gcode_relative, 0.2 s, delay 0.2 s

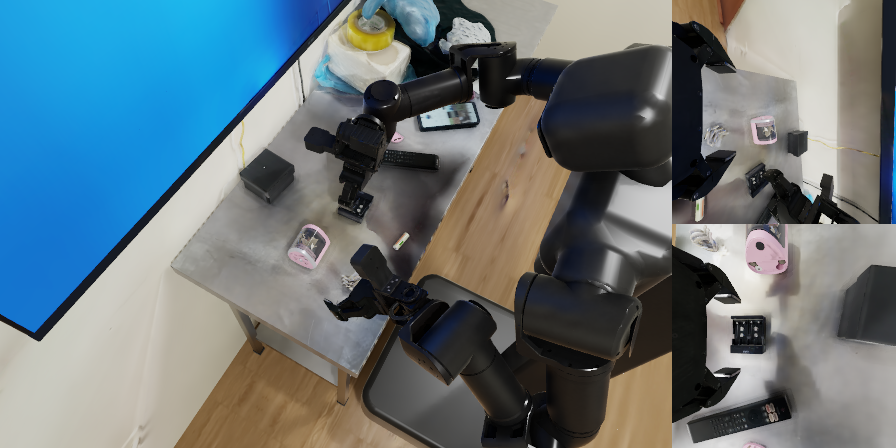R 459 -18 59, 0 0 -100, 5 -100 0, 96. L 365 230 136, 81 -12 -58, -14 -99 1, 107. Camera 174 574 1059, 25 -43 -87, -87 -50 0

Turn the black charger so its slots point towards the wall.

T1 G91 G1 X-0.8 Y0.3 Z-20.1 A0.1 B0.2 C0.0 S95.3
